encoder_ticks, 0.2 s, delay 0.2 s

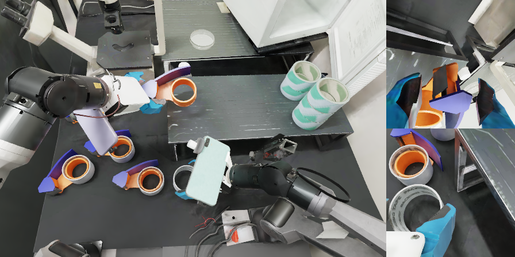R joints 39 51 -22 34 33 89, 157 -49 64, 33 55 -77, 86 -51 0, 86. L joints -26 81 -85 -3 59 -6, 367 20 240, 53 -41 -74, 82 47 33, 61. Camera -3 5 714, 45 -14 -88, -18 -98 7
2492,2631,1793,2432,2421,3058,86,1751,2973,1075,2014,2724,1979,61

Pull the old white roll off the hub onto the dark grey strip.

2487,2687,1848,2563,2332,2908,58,1751,2973,1075,2014,2724,1979,24
